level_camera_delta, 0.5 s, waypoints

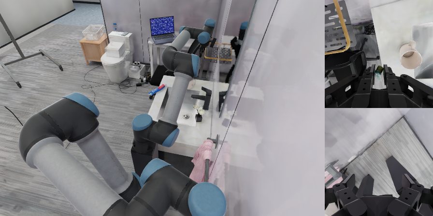R 88 679 135, -1 100 0, -80 -1 -60, 85. L 327 738 1429, -6 97 22, -41 18 -90, 15. Camera 1557, 0 69 72, 100 0 0

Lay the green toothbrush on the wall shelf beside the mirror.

L527493533529572525485
